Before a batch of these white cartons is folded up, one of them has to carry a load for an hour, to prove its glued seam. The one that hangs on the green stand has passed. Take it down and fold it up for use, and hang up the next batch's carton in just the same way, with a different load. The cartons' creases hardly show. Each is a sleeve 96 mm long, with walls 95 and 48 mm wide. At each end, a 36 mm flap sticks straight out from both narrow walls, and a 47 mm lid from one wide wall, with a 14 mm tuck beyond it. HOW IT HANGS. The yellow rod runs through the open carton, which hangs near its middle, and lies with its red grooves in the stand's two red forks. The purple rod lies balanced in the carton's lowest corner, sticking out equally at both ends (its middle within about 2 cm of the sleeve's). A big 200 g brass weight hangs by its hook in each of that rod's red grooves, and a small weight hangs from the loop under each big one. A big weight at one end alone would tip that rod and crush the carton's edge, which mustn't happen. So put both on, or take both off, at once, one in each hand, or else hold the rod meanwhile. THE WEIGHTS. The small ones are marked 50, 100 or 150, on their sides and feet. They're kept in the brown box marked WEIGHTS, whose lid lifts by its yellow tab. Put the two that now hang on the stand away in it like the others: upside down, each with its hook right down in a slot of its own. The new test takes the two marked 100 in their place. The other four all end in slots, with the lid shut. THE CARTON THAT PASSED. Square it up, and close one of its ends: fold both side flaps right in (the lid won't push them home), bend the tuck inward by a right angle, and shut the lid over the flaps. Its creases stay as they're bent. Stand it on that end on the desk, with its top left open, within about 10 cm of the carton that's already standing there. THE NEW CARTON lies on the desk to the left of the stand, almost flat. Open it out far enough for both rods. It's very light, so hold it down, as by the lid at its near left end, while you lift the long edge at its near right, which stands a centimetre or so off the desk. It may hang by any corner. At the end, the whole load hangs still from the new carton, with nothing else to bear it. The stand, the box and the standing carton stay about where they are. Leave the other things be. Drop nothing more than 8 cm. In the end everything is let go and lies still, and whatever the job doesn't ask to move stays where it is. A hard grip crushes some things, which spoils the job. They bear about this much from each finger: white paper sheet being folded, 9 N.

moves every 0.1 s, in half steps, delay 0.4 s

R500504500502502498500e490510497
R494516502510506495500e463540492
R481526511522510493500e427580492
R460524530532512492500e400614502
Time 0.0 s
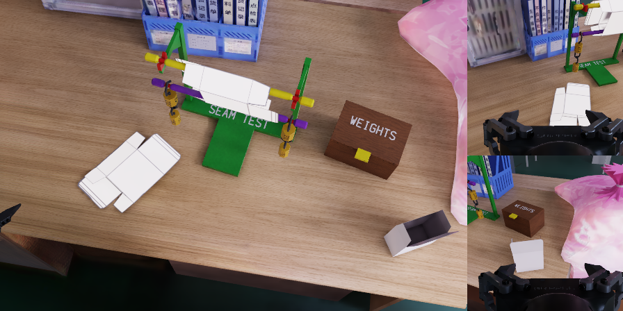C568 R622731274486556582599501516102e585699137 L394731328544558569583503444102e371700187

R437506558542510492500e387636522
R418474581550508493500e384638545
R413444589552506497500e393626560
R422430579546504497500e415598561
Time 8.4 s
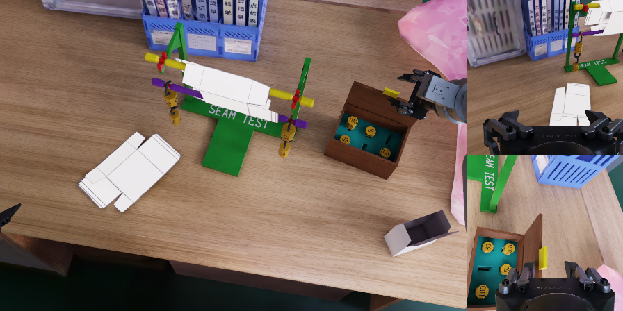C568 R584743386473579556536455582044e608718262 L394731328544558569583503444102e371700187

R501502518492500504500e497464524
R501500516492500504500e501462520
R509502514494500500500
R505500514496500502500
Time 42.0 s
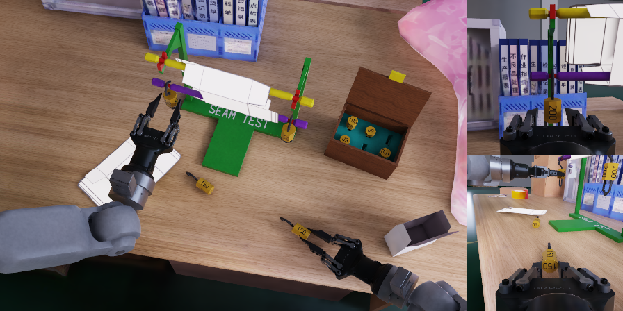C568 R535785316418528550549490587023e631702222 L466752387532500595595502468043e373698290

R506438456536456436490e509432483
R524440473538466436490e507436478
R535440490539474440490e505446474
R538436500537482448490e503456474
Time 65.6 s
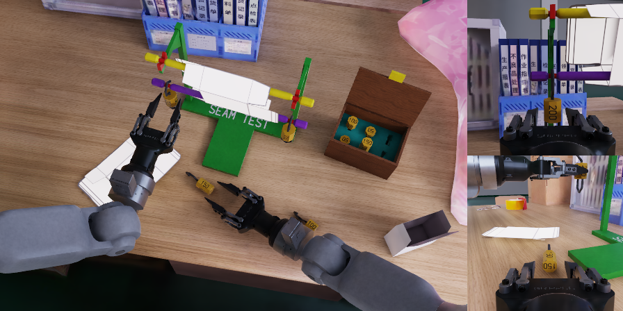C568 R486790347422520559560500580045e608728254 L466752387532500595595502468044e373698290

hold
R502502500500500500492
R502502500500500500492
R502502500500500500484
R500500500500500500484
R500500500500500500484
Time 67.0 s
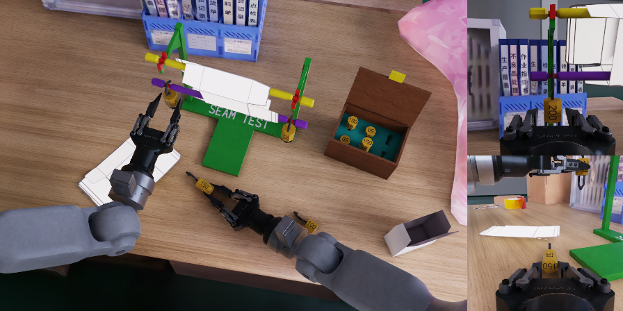C568 R485791347422521559561500580023e606729255 L466752387532500595595502468044e373698290

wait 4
R498490502504496500490e502496504
R494466502514486495490e507480514
R492432502527472488490e514456529
R494406500541456482490e520432541
R501400490549444473490e523412545
R523412483552438461490e525394545
R555430479553436449490e526380539
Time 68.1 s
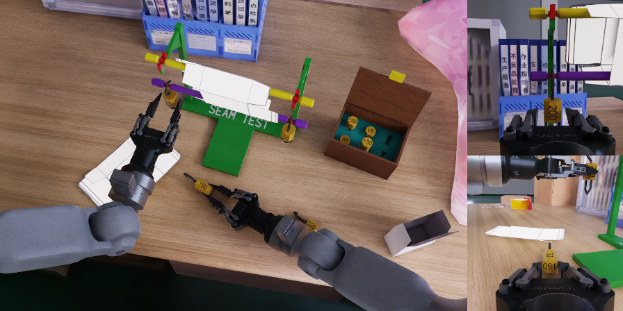C568 R484786346417519552551490585023e607724258 L466752387532500595595502468044e373698290

R591450481553434439490e524370529
R632468493550438429490e521364519
R671474514548444421490e516364505
R700466533541454418490e514370493
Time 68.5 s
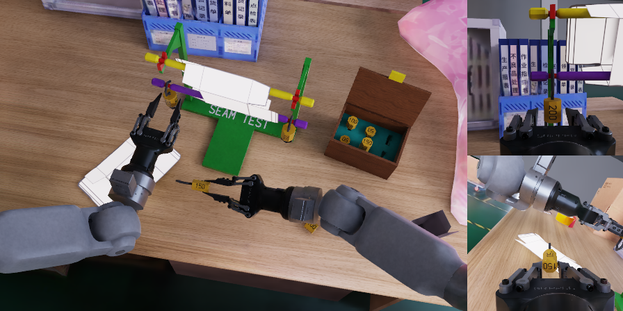C568 R488770340407531518501451587023e612705265 L466752387532500595595502468044e373698290

R713450548536464420490e509382483
R707434552532474426490e507396478
R683426550525484439490e505416476
R640432536517490453490e503438478
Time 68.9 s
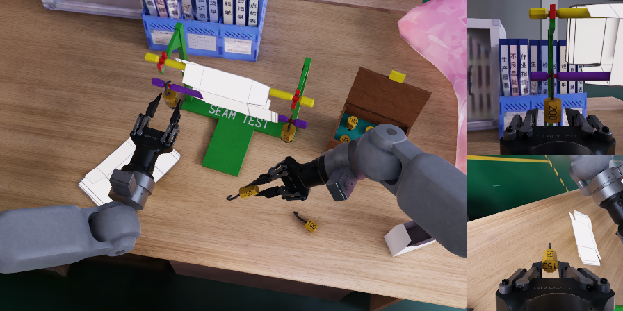C568 R522766339435576499436446555023e615680267 L466752387532500595595502468044e373698290

R583454523510494471490e499464486
R533478510505498490490e500484494
R506494504
hold
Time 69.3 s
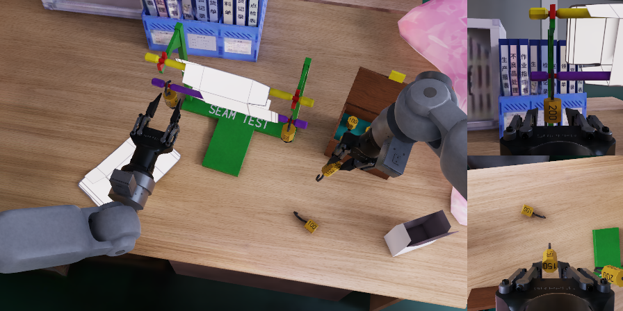C568 R560754349475597508410474536023e616664264 L466752387532500595595502468044e373698290

hold
hold
hold
hold
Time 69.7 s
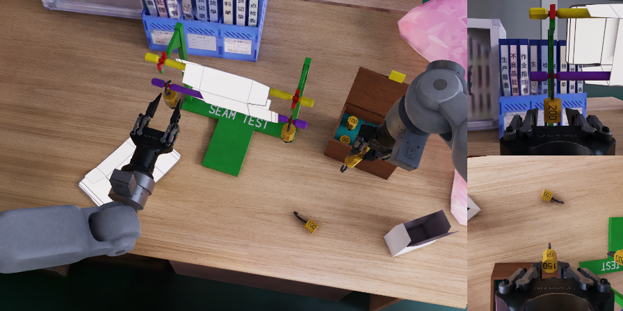C568 R564751350480597509409478535023e616660263 L466752387532500595595502468044e373698290

hold
R546510527501504480490e481490521
R633514581507508442490e445472557
R652498596510510431490e433468564
R579488554506506464490e462482534
R519494515502502492490
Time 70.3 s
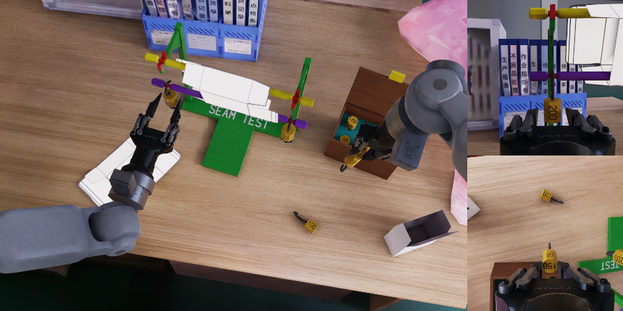C568 R567752351485598510408482535023e614659265 L466752387532500595595502468044e373698290

R504500502
hold
hold
R504528500e500514506
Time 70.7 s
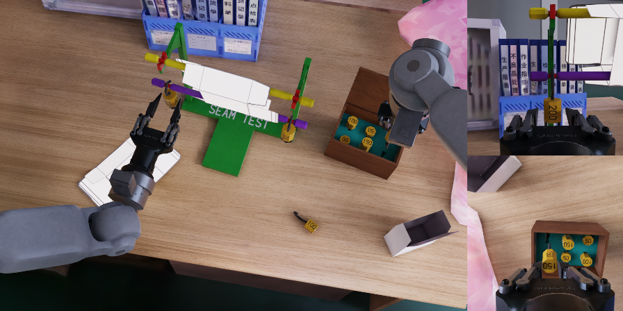C568 R586752363514598515408508539023e607655272 L466752387532500595595502468044e373698290

R508582500e501536514
R506600494e501544516
R503562490e499526510
R498514498
R500498504
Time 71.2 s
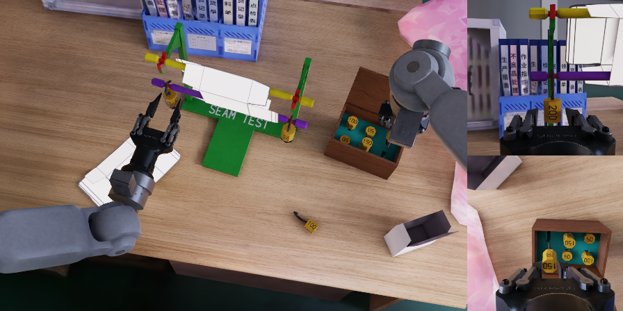C568 R587757365515598516408507539023e607657272 L466752387532500595595502468044e373698290

hold
hold
hold
hold
